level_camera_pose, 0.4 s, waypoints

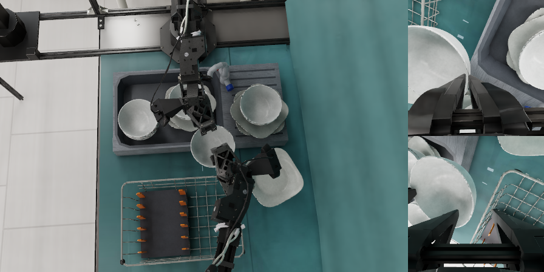R 55 1055 221, -15 92 36, 37 39 -84, 44. L -2 1072 349, 14 95 -29, -38 32 87, 2. Camera 1275, 0 96 29, 100 0 0
R514764305485592536537539416044 L499768337514595471462532587002

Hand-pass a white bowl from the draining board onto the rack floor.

R513763305486592538538540417042 L498767336513594470464533587000
